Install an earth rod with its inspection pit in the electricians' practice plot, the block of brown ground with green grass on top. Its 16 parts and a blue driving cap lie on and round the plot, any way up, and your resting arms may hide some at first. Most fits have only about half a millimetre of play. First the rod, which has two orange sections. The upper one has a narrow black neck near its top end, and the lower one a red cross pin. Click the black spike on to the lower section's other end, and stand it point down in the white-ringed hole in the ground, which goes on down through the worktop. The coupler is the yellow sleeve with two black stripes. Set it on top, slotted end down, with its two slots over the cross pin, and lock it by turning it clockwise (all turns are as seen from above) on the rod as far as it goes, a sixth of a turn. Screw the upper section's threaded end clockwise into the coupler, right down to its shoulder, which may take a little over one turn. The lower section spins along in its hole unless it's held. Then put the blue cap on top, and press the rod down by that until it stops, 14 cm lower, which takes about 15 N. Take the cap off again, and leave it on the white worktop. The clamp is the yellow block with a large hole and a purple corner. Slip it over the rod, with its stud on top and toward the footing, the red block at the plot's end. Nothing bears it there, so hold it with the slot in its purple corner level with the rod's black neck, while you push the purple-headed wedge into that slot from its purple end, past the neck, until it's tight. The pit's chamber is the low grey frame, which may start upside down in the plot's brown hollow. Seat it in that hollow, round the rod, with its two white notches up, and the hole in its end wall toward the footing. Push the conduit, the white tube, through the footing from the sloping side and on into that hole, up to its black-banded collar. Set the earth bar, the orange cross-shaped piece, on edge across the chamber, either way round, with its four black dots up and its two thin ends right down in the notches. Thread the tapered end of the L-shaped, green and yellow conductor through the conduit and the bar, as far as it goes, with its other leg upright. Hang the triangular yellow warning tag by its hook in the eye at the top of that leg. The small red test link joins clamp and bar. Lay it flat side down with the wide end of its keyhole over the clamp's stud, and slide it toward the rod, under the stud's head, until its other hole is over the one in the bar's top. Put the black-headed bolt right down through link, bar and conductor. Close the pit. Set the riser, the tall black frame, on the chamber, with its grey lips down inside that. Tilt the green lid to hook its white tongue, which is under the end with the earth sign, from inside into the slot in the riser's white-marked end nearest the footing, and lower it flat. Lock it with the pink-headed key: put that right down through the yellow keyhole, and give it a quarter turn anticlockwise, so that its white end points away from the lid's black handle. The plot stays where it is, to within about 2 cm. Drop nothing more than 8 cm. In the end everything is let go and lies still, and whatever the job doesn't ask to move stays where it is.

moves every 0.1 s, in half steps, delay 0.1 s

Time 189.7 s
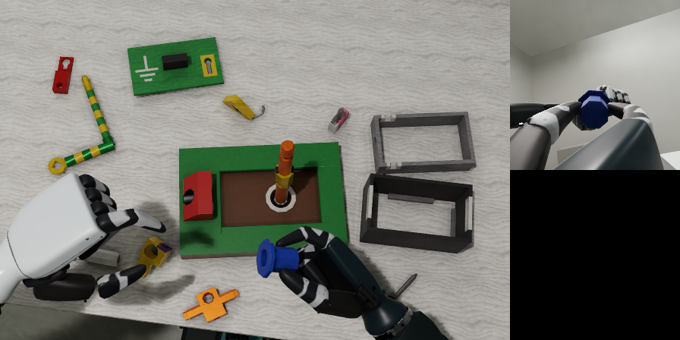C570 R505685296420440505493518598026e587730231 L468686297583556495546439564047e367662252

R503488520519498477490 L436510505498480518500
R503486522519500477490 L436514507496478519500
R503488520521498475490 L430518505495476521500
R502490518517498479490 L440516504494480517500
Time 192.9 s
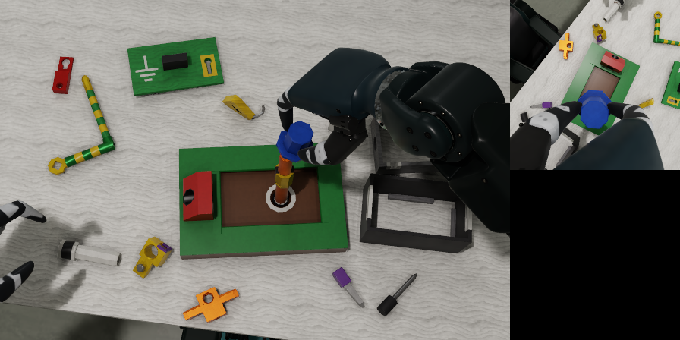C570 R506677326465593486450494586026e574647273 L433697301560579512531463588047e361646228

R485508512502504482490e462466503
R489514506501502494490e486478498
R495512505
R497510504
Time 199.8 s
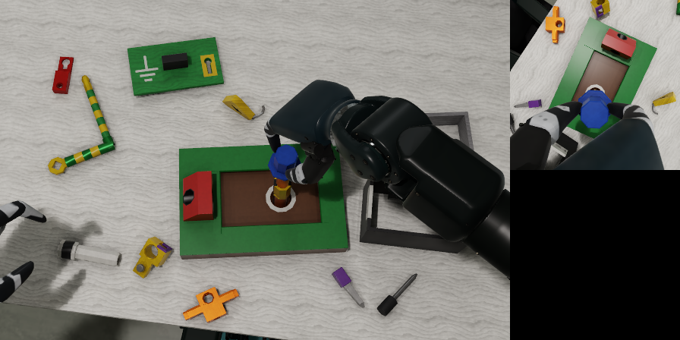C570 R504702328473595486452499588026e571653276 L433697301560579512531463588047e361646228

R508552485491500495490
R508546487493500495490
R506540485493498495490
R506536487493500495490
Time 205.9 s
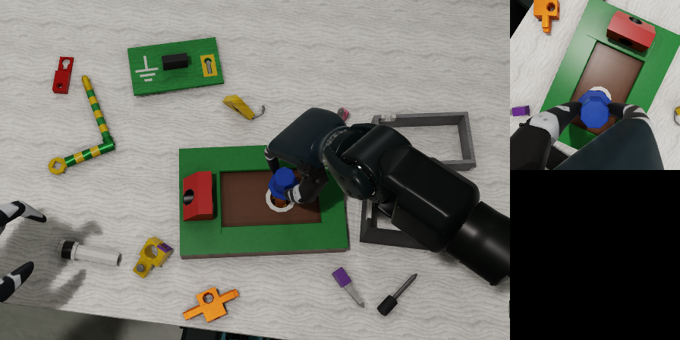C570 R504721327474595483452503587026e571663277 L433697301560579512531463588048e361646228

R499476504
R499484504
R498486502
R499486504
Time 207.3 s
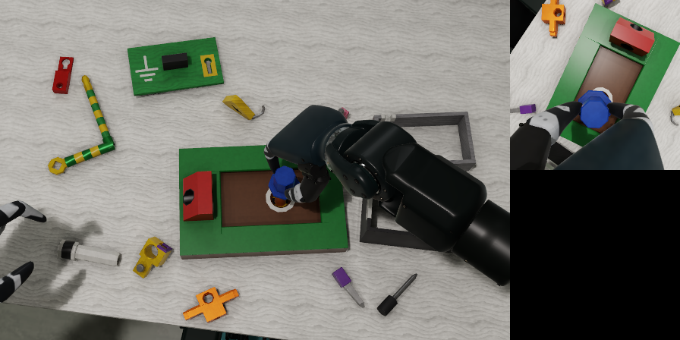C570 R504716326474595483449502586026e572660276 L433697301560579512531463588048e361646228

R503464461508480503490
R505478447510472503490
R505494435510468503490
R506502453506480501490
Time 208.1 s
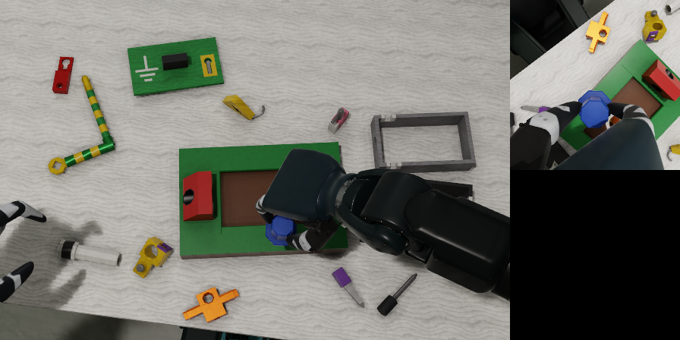C570 R503714306477596484426493567026e582658271 L433697301560579512531463588048e361646228

R504564453494488499490
R502566455492490499490
R501566462490494499490
R498560472492496499490
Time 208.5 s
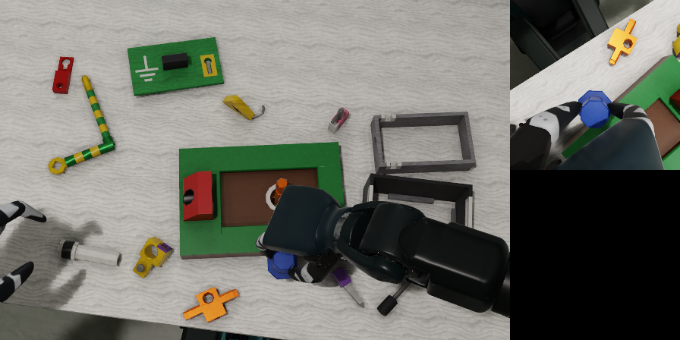C570 R504724298479596479421496561026e584664271 L433697301560579512531463588048e361646228

R497552478492498499490
R495544480492498499490e496540501
R494528489e498530500
R497526490
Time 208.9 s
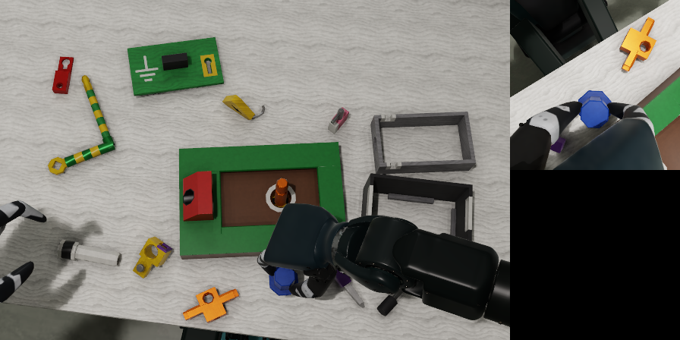C570 R504733294480595475420499560026e585669271 L433697301560579512531463588048e361646228

R499524496
R498524498
R498524498
R498522498
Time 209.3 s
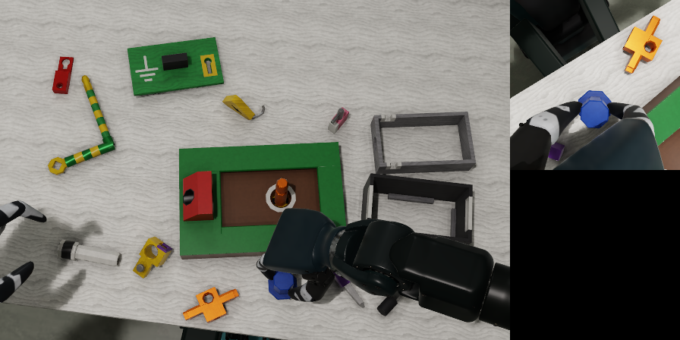C570 R504736294481595474420500560026e584673271 L433697301560579512531463588048e361646228

R498522498
R498520498
R498516498
R496510499
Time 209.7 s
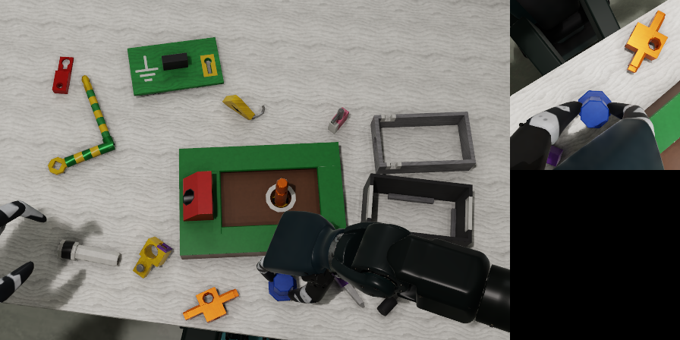C570 R504739294481595474420500560026e584674271 L433697301560579512531463588048e361646228

R496506501
R496504501
R498504500
R498504500
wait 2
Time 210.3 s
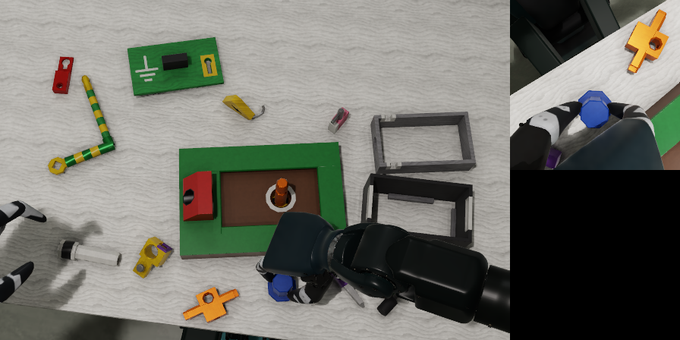C570 R504740294481595474420500560026e584675271 L433697301560579512531463588048e361646228

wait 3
R500506500
R502512498502500502490
R503514496
R503514496
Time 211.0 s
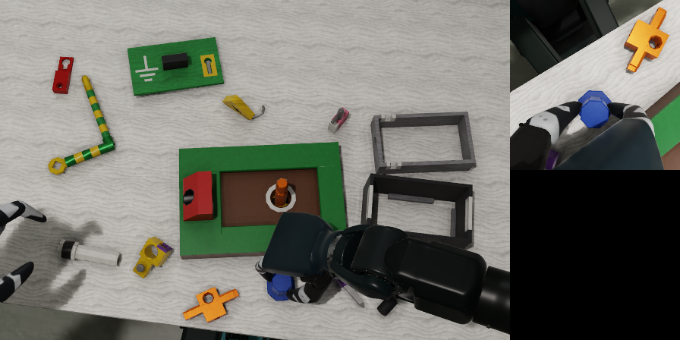C570 R504741294480595475420499560026e584676271 L433697301560579512531463588048e361646228

R502512498
R500510500
R500510500
R500508500
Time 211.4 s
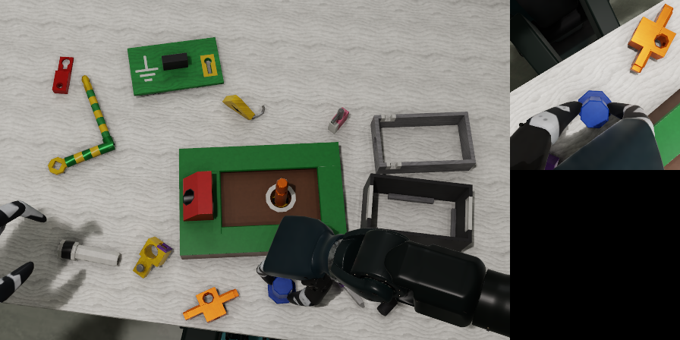C570 R504743294480595475420499560026e584677270 L433697301560579512531463588048e361646228

R500510500
R500500500
R500500500500500500490
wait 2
R500502500500500500540
R500502500500500500540
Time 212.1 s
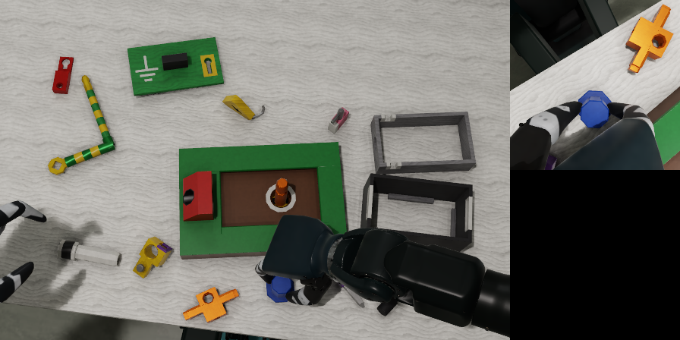C570 R504743294479595475420498559027e584678270 L433697301560579512531463588048e361646228

R502502500500500500528
R500500500500500500508
R500498500500500500505
hold
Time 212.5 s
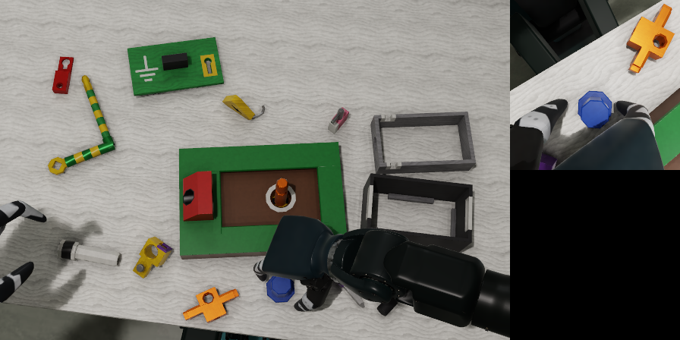C570 R504743294479595475420498559054e584678270 L433697301560579512531463588048e361646227

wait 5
R502486502500500500496 L490496501502500512500
R504474503 L482490502501502524500
R501462506 L478482505504504532500
R499452510504498499500 L479478507505506534500
R482450513508494497500 L477482507503504534500
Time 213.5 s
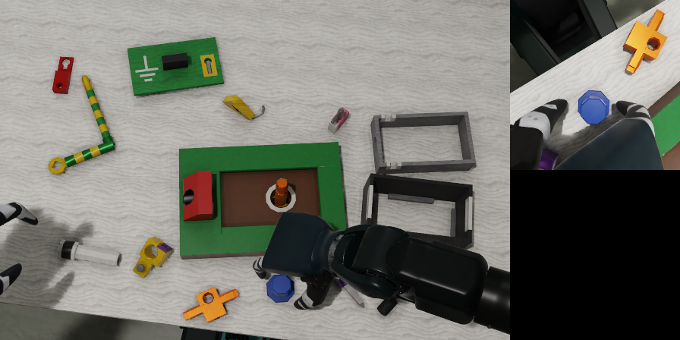C570 R503739294479594475420498560054e584675271 L429698301546588510538471588048e361645225

R464454515512490496500 L477482509502504532500
R442460520514486496500 L475484509502502530500
R428466520513486494500 L473486510502500530500
R442478516511488494500 L483488506501500520500
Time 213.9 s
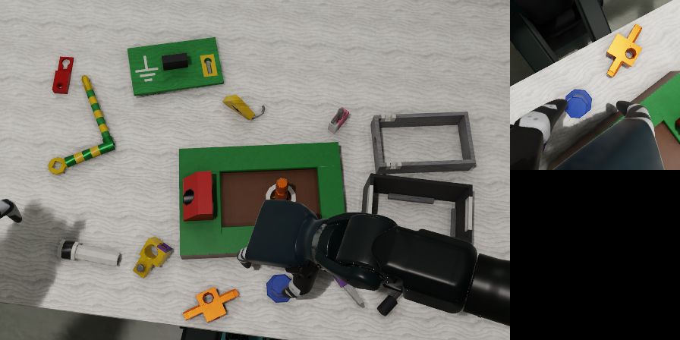C570 R497732297482596480416496554054e579670274 L423697301525597508544482588048e361644225

R437482515511490494500 L483490506501498510500
R434486519511492494500 L475496507501494508500
R438486516509492495500e438498520 L475500505499492508500
R431492515509494493500 L475500505501488496500
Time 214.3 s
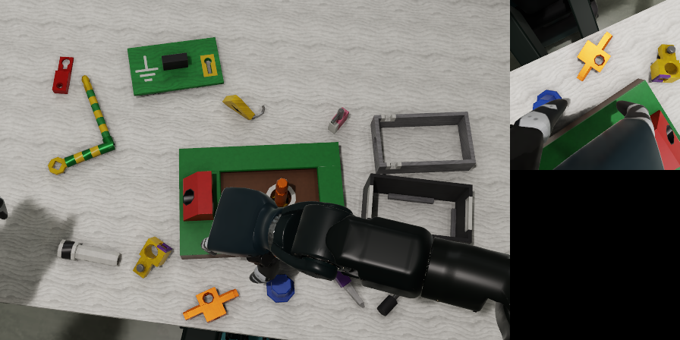C570 R486728301486598486413494549054e568668278 L419696302517598507544486589048e361643224

R426498518507496493500 L475500505504486485500
R433498511505496495500 L472506504502486486500
R431504511505498493500 L476512499498486486500
R431510515505502491500 L482508500500488484500
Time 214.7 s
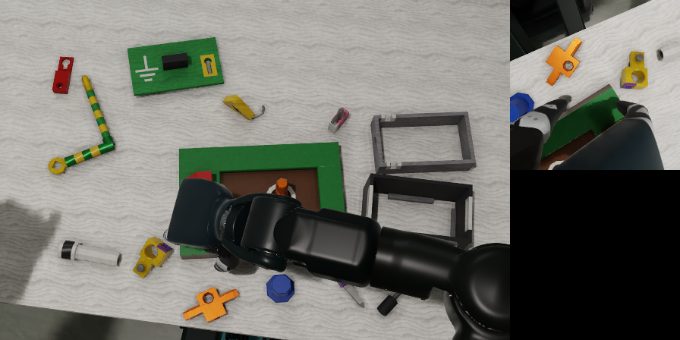C570 R474728304489599490412495547054e555668281 L415696303523597511536481591048e361642221

R439508512505502493500 L486506500500490486500
R446514505503502494500 L490506499499494494500
R459520508501504494500 L496504499
R465520507499504494500
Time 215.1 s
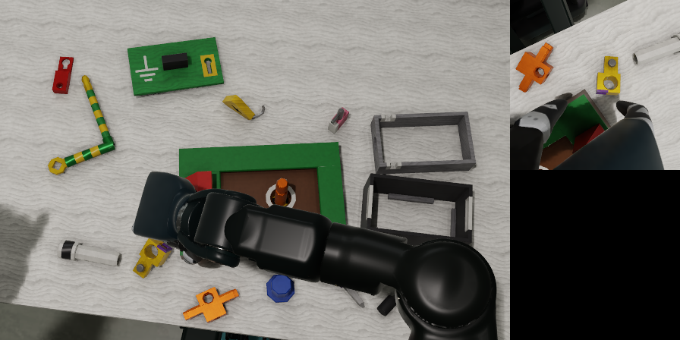C570 R464730307492599492413497549054e543668282 L413697303529595512530479593048e361642219

R472516502499504496500
R484518500
R494520499
R500518500
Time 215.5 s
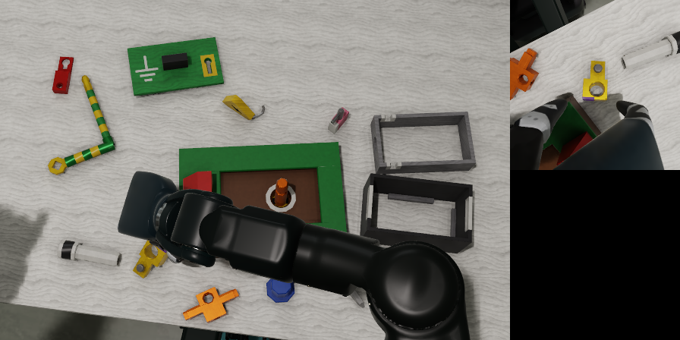C570 R460732308494600492414499550054e537670282 L413697303529595513530479593048e361642219

R500520500
R500518500
R498518500
R498514500
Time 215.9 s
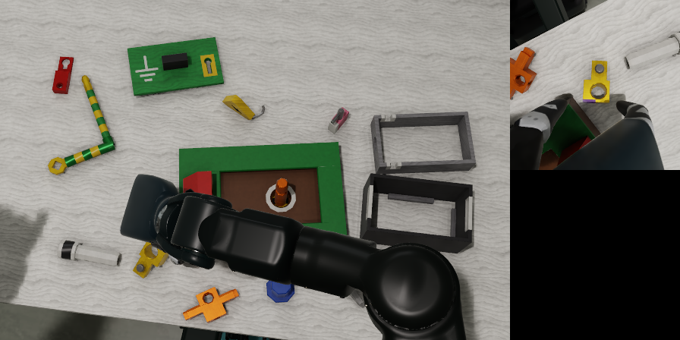C570 R460736308495600492414500550054e536672282 L413697303529595513529478593048e361642219

R498508502
R498504502
hold
hold
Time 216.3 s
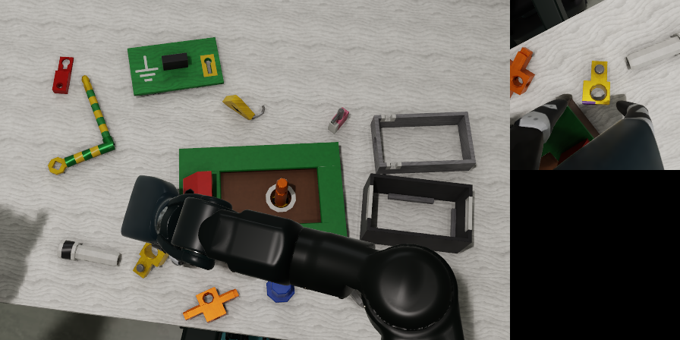C570 R460737308495600492414500551054e536673282 L413697303529595513529478593048e361642219

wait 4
R498510500
R496516499502500498500
R497514496
R497512496
R498514498
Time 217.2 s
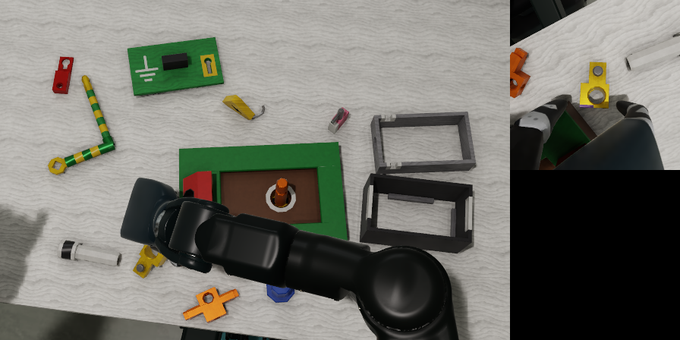C570 R459739308496600493414500551054e535674282 L413697303529595513529478593048e361642219

R500516498
R499516496
R500512498
R500510500
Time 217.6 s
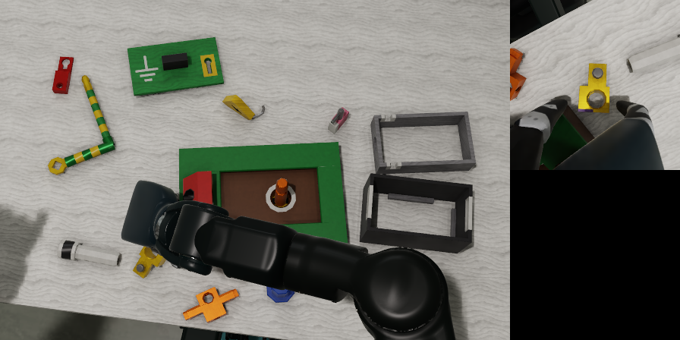C570 R459742308496600493414500551054e535676281 L413697303529595513529478593048e361642219

R500506500
hold
hold
hold
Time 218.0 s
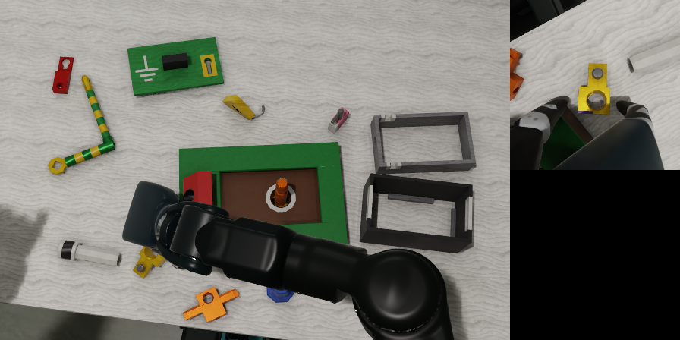C570 R459743308496600493414500551054e535676281 L413697303529595513529478593048e361642219

hold
R500500498500500500460
R500500500500500500460
R500500498500500500471
R500500498500500500474
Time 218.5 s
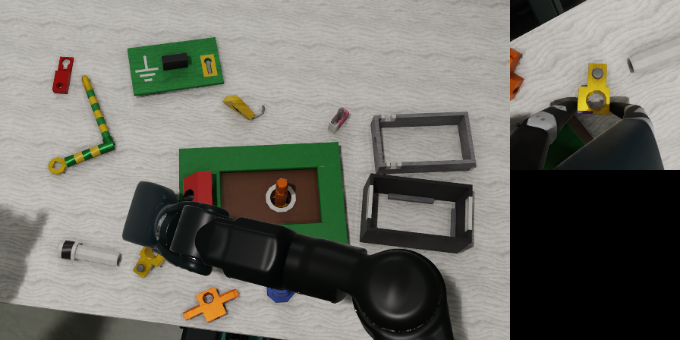C570 R459743308496600493414500551032e535676281 L413697303529595513529478593048e361642219

R500500500500500500474
R500500502500500500474
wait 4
R500482500
R500462500
R511444505
R515430510503502504490
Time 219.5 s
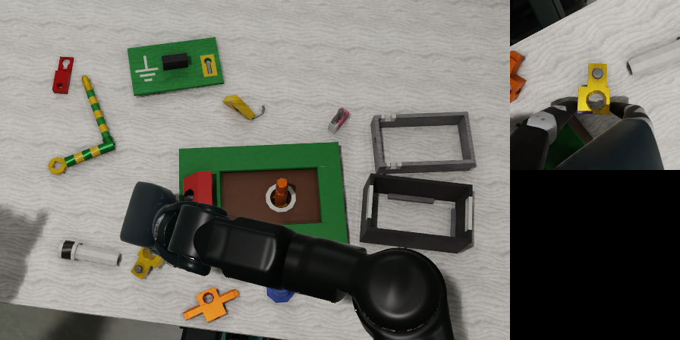C570 R459740307496600492414500551032e535675281 L413697303529595513529478593048e361642219

R544418524501510508490
R563412532498518512490
R583412543496528515490
R591416546494534517490
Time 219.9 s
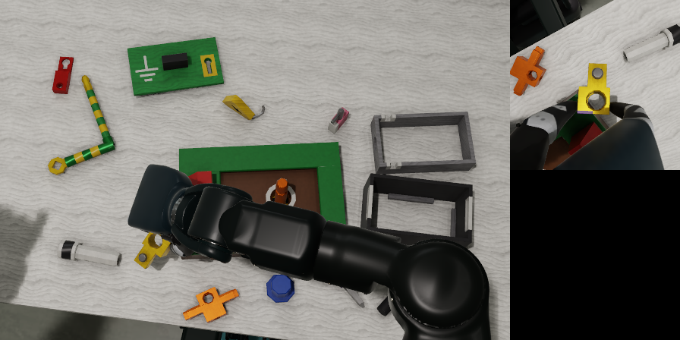C570 R464726310488599491417495556032e544668282 L413697303529595513529478593049e361642219

R590430542492538517490
R586442539490538517490
R581458533490538515490e576504484
R579468532490538513490
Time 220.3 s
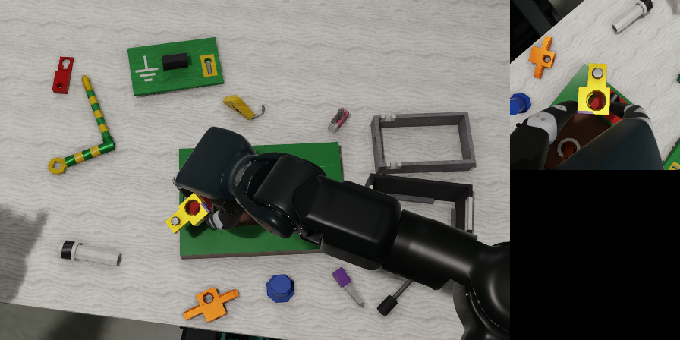C570 R478712317473596490434489574032e560664280 L413697303529595513529478593049e361642219

R574482526488536514490
R572488523488536514490
R568494523488538514490
R566498523490538513490
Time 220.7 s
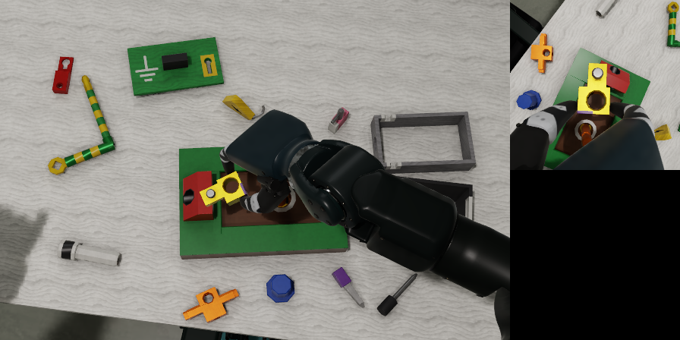C570 R490708323462592491455490589032e570664277 L413697303529595513529478593049e361642219

R563506522490538513490
R577494534497538504490
R558480539503532504490
R540498527500524502490e501456490
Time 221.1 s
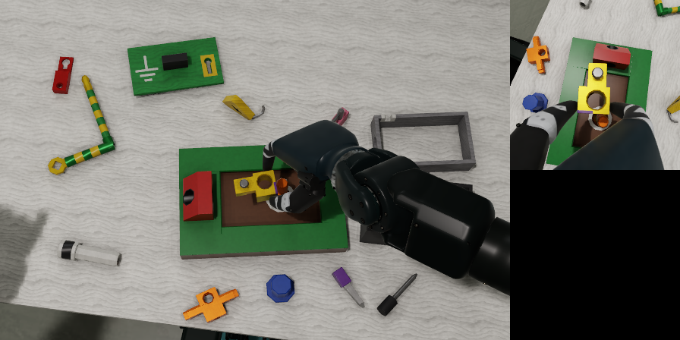C570 R501712326451587493479496598032e576654274 L413697303529595513529478593049e361642219

R528510514498516500490
R513512508500508500490
R503512506e490488501
R502516502e486484502
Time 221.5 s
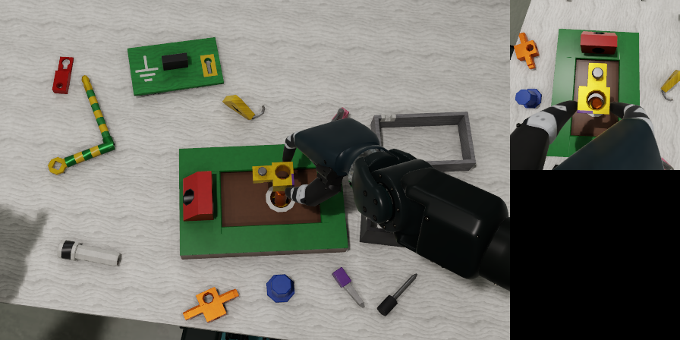C570 R506715329450587497489497599032e576649273 L413697303529595513529478593049e361642219

R500514500
R494504503
R494506503
R498512502e480482503
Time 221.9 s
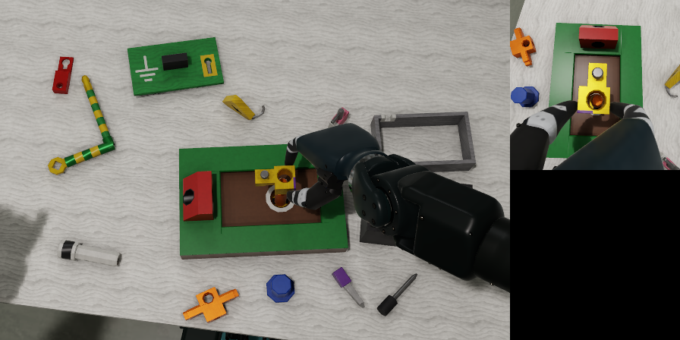C570 R507718329451587497490497599032e574648273 L413697303529595513529478593049e361642219

R498508500e476472503
hold
R494488503
R494492503
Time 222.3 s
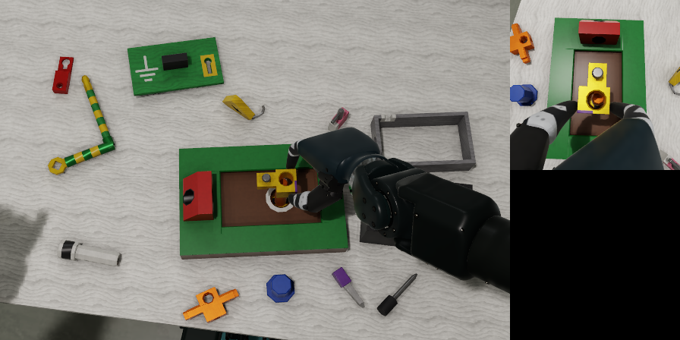C570 R507721329451587497490498599032e572646274 L413697303529595513529478593049e361642219

R496494503
R498496502
R498496502
hold
